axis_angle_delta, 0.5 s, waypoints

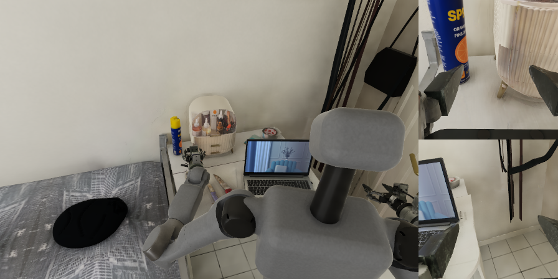R 416 -338 215, 92 25 -29, 25 -97 -3, 88. L 582 519 124, 90 35 -25, 36 -93 0, 72. Camera -441 213 1046, 77 16 -62, 20 -98 0

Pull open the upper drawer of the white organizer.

left position: 3.9 -13.0 -1.3; rotation: 0.34 -0.92 0.19 3.9; gripper: 7.1
